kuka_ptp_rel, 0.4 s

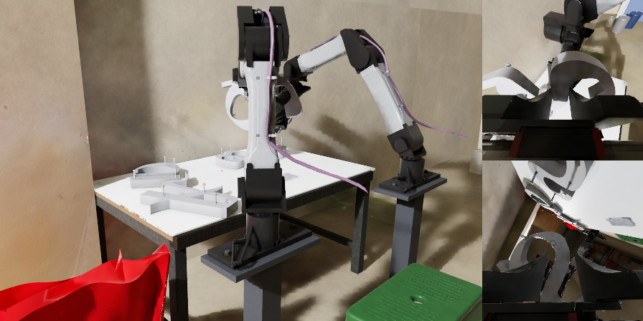R joints 3 122 99 -59 -56 64, 404 -109 152, 3 83 -56, -83 -29 -47, 59. L joints -39 101 70 18 22 10, 376 -90 217, 47 -86 -20, -88 -46 -9, 34. Camera -538 835 378, 71 -65 -26, -67 -74 0

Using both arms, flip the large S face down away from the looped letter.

R: PTP_REL {A1 1.48, A2 -0.29, A3 -0.46, A4 0.49, A5 0.03, A6 0.34}
R: GRIP(58.7)
L: PTP_REL {A1 -0.34, A2 0.13, A3 0.21, A4 -0.60, A5 -0.98, A6 0.99}
L: GRIP(18.0)
